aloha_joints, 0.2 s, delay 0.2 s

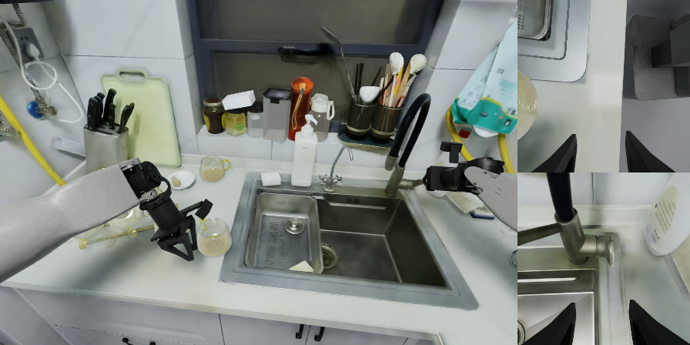R joints -47 -58 46 82 -86 -39 -31, 777 -470 161, 75 -12 -65, -14 -99 2, 44. L joints 68 60 -78 -94 24 31 81, 541 226 118, -25 -45 -86, -96 5 26, 39. Torso joints -414. Base. Camera 152 62 637, 81 0 -59, 1 -100 1
[1.188, 1.040, -1.362, -1.640, 0.415, 0.533, 1.415, 0.43, -0.812, -1.009, 0.796, 1.435, -1.502, -0.688, -0.539, 0.48, -0.414, 0.000, 0.000, 0.000]

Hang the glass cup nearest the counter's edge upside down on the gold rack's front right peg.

[1.203, 1.012, -1.366, -1.584, 0.415, 0.533, 1.428, 0.44, -0.814, -1.009, 0.796, 1.433, -1.501, -0.691, -0.540, 0.49, -0.414, 0.000, 0.000, 0.001]
